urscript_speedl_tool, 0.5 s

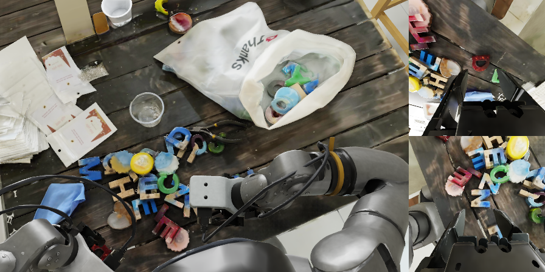R 12 659 81, -49 87 -4, 3 6 100, 52. L -200 640 -4, 8 99 -8, -64 -1 -77, 51. Camera 701, 0 95 32, 100 0 0

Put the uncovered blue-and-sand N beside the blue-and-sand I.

speedl(in_tool([0.013, 0.004, 0.016, -0.02, 0.01, 0.02]), a=5) # right
rq_move(92) # right
speedl(in_tool([-0.001, -0.001, -0.001, 0.01, -0.01, 0.00]), a=5) # left
rq_move(95) # left
